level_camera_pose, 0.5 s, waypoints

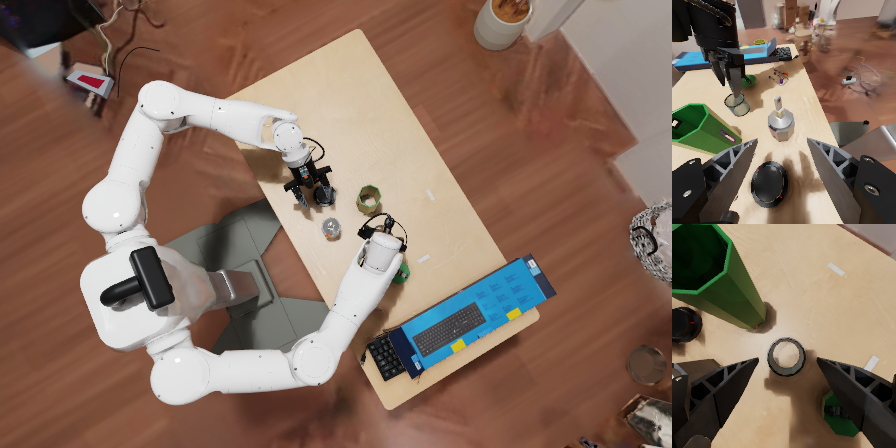R 145 1319 145, 11 94 32, 94 0 -34, 74. L -53 1266 245, 33 69 -64, -91 6 -40, 60. Camera 1407, 0 99 14, 100 0 0
R536830286511594532594500466074 L487816311533569436409506460060

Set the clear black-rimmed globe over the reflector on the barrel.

R536829287511594531594500466074 L484818317544550426414501449060
